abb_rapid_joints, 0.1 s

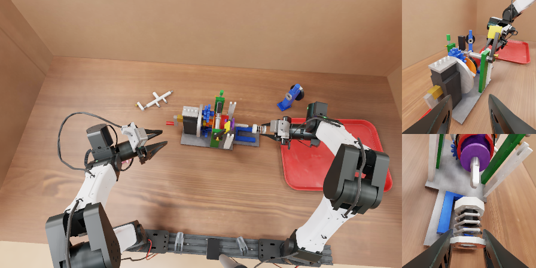R joints -9 120 76 -38 -60 -106, 414 -170 81, 22 84 -50, 92 -1 38, 33. L joints 20 81 34 3 78 43, 310 195 181, 50 -86 -13, -87 -50 2, 41. Camera 36 57 868, 40 1 -92, 7 -100 2
T_ROB_R: MoveAbsJ [-8.9,119.8,76.4,-37.6,-59.7,-105.7], vmax, fine, tool0;
T_ROB_R: g_MoveTo 32.7;
T_ROB_L: MoveAbsJ [20.3,80.8,34.1,2.8,77.8,42.5], vmax, fine, tool0;
T_ROB_L: g_MoveTo 40.7;

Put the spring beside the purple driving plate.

T_ROB_R: MoveAbsJ [-8.7,119.7,77.0,-38.2,-61.9,-105.7], vmax, fine, tool0;
T_ROB_R: g_MoveTo 17.9;
T_ROB_L: g_MoveTo 41.1;
